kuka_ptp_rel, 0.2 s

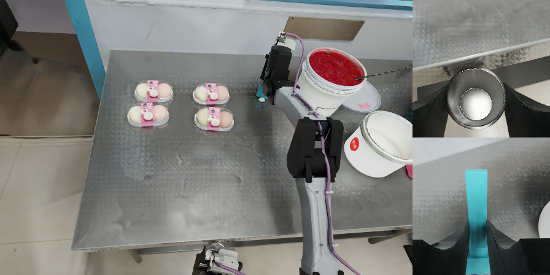R joints -1 155 134 3 20 6, 721 -378 100, 88 -36 -29, -38 -93 1, 19. L joints -92 134 65 15 -70 -53, 133 -120 -30, 93 -24 -28, -25 -97 0, 59. Camera 15 -6 698, 56 -14 -82, -8 -99 11

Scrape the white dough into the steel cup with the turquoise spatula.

R: PTP_REL {A1 1.21, A2 -6.06, A3 -8.95, A4 -2.00, A5 1.88, A6 2.85}
R: GRIP(0.0)
L: PTP_REL {A1 0.39, A2 -0.09, A3 -0.45, A4 1.65, A5 0.42, A6 1.57}
L: GRIP(40.1)
